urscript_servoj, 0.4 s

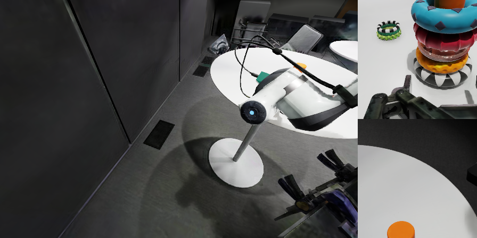R joints -5 46 19 -119 -97 103 -18, 555 -80 39, 31 -86 -40, -94 -33 -1, 88. Camera 282 521 452, 62 -29 -73, -42 -91 0
servoj([-0.0888, 0.8072, 0.3371, -2.0790, -1.6893, 1.7932, -0.3083])
rq_move(0)

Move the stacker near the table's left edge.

servoj([-0.0551, 0.6862, 0.3955, -2.1459, -1.5585, 1.7351, -0.3520])
